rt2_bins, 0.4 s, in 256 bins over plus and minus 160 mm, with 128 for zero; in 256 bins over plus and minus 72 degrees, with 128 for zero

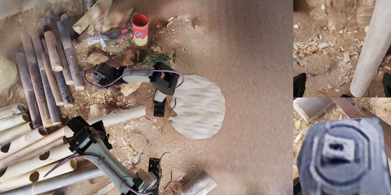R 376 -328 127, 63 -21 -75, -32 -95 0, 75. L 282 27 223, 3 -2 -100, 52 -86 3, 89. Camera 68 -5 940, 3 -26 -96, -99 -11 0

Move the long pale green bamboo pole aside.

0 169 51 109 128 128 103 150 126 73 100 135 117 118 0
